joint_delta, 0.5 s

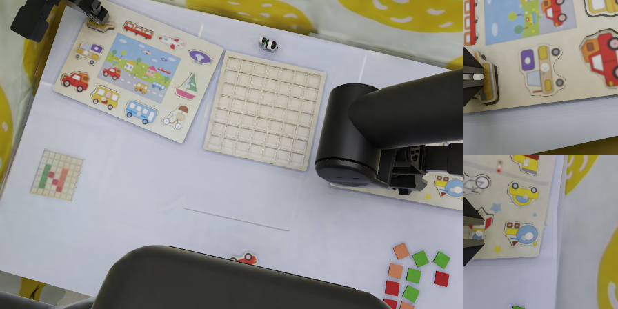R joints -100 -11 144 -108 89 -76 12, 314 -298 78, 8 -62 -78, -99 -13 0, 16. L joints -85 39 -122 -47 -87 -52 23, 485 400 32, 5 -15 -99, 26 96 -13, 7. Camera 149 20 821, 15 4 -99, 26 -97 0

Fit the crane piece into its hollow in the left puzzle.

R500500500500500500500501 L493557527375543526318493
